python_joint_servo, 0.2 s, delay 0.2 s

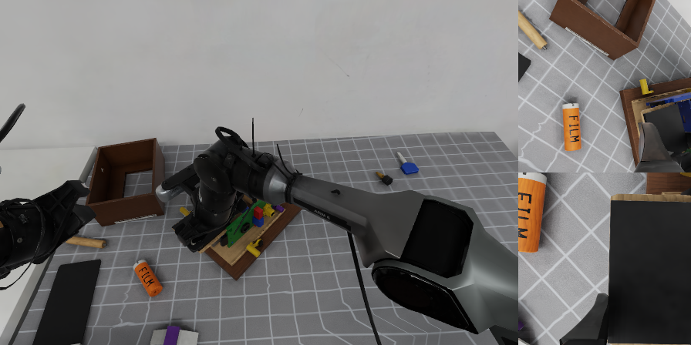R joints 55 135 -121 4 65 5, 298 150 101, 7 26 -96, 75 -65 -12, 84. L joints -1 48 -45 -1 53 -44, 224 298 263, 64 -5 -77, 49 -74 46, 23. Camera 11 38 597, 66 2 -75, 0 -100 -3
right.servo_j([0.959, 2.349, -2.120, 0.075, 1.137, 0.090])
right.gripper.move(0.084)
left.servo_j([-0.011, 0.844, -0.783, -0.025, 0.930, -0.763])
left.gripper.move(0.023)

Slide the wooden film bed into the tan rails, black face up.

right.servo_j([0.948, 2.334, -2.098, 0.075, 1.120, 0.082])
right.gripper.move(0.043)
left.gripper.move(0.022)
